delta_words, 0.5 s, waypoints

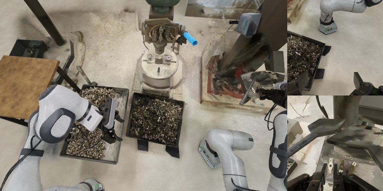R 611 800 381, -14 73 67, 98 -1 21, 16. L -125 719 151, 56 80 -20, 1 -24 -97, 88. Camera 1319, -3 91 41, 100 4 0

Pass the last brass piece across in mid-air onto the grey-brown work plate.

R right 27 up 76 near 77 tipnear 1 open 55 L right 0
